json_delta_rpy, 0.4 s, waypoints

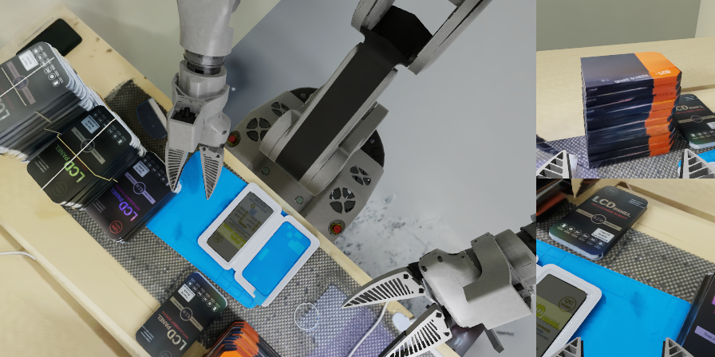R 348 -92 85, 62 26 -74, 47 -88 8, 58. L 325 284 180, 87 -24 -43, -26 -96 0, 82. Base. Camera 318 77 702, -13 -11 -99, -66 75 0

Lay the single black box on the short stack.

{"right": {"position": {"x": 96.7, "y": 121.4, "z": -16.7}, "rotation": {"roll": 4.0, "pitch": -0.9, "yaw": -24.7}, "grip": 0.49}, "left": {"position": {"x": 0.3, "y": 0.0, "z": -0.2}, "rotation": {"roll": 0.0, "pitch": 0.0, "yaw": 0.1}, "grip": 0.70}}
